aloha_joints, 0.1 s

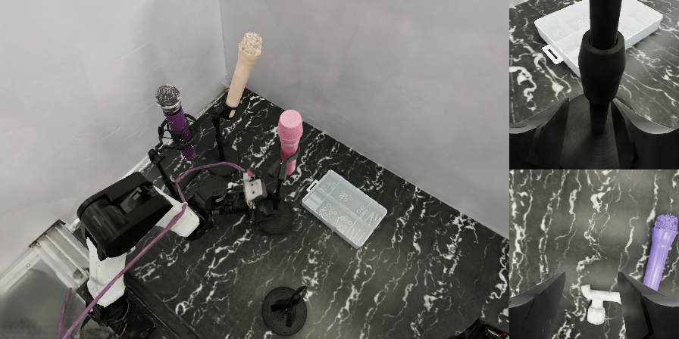R joints -8 85 77 -42 -13 -12, 380 -320 213, 66 14 -74, 18 -98 -3, 54. L joints -8 117 41 67 36 7, 447 147 71, 71 -69 -12, -70 -72 -1, 42. Camera 149 -3 853, 39 29 -87, 61 -79 0
[-0.136, 2.041, 0.718, 1.165, 0.624, 0.116, 0.46, -0.134, 1.481, 1.350, -0.733, -0.223, -0.205, 0.60]

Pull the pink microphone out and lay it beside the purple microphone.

[-0.153, 2.045, 0.717, 1.158, 0.608, 0.097, 0.00, -0.044, 1.378, 1.241, -0.600, -0.254, -0.127, 0.60]
